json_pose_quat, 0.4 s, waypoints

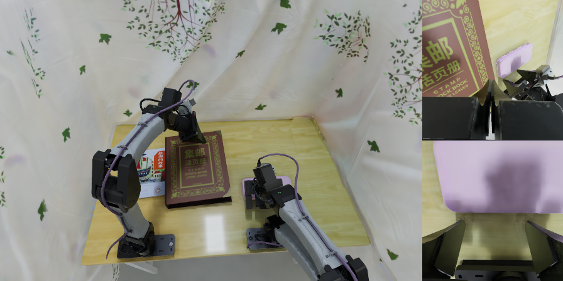R 129 -203 31, 43 0 -90, -1 -100 -1, 86. L 334 5 180, 22 -65 -73, -15 -76 64, 0. Camera -169 -17 908, 56 -1 -83, -6 -100 -3
{"right": {"position": [0.129, -0.203, 0.031], "rotation": [0.003, -0.975, 0.005, -0.223], "gripper": 0.086}, "left": {"position": [0.334, 0.005, 0.180], "rotation": [0.347, 0.929, -0.031, 0.127], "gripper": 0.000}}

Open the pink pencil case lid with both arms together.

{"right": {"position": [0.171, -0.198, 0.031], "rotation": [-0.013, -0.967, 0.105, -0.233], "gripper": 0.087}}
